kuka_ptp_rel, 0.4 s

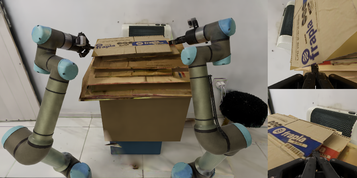R joints -75 -78 -45 -86 115 -192, 381 -226 889, 66 61 -44, 67 -74 0, 1. L joints 54 -112 55 -96 -86 -109, 363 226 862, 75 -47 -47, -54 -2 -84, 0. Camera -564 1 1213, 83 -1 -56, -1 -100 1

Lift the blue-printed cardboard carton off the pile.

R: GRIP(0.0)
L: PTP_REL {A1 -1.70, A2 -0.21, A3 0.09, A4 0.18, A5 1.49, A6 -0.79}
L: GRIP(0.2)
